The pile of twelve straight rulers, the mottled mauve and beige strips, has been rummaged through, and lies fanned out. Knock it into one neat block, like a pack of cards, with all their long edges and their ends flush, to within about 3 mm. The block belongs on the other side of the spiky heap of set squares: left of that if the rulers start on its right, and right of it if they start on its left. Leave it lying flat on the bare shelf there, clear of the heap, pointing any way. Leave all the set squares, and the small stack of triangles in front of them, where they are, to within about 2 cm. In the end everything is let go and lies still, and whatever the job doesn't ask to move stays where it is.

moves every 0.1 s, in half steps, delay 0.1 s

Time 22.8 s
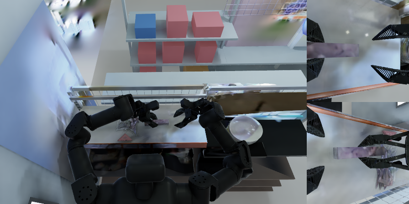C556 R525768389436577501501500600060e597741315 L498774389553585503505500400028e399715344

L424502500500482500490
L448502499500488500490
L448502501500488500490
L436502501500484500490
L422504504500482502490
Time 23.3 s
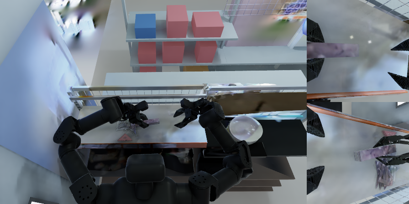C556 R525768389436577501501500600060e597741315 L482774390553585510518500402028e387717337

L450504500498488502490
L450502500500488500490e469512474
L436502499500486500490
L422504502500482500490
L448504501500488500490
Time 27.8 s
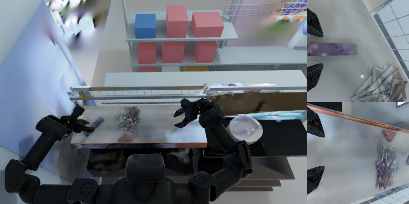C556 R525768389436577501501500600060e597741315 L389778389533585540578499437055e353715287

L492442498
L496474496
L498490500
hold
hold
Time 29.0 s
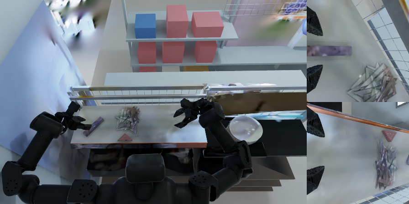C556 R525768389436577501501500600060e597741315 L388768389533585541578500437059e353713286

hold
hold
hold
hold
hold
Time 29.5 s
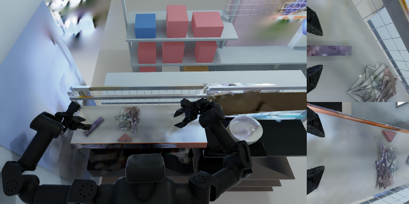C556 R525768389436577501501500600060e597741315 L388768389533585541578500437059e353713286

hold
hold
hold
hold
hold
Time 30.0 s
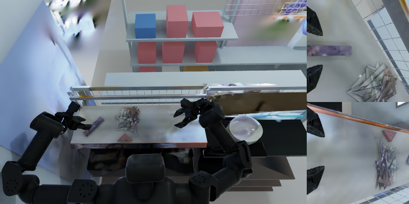C556 R525768389436577501501500600060e597741315 L388768389533585541578500437059e353713286

done
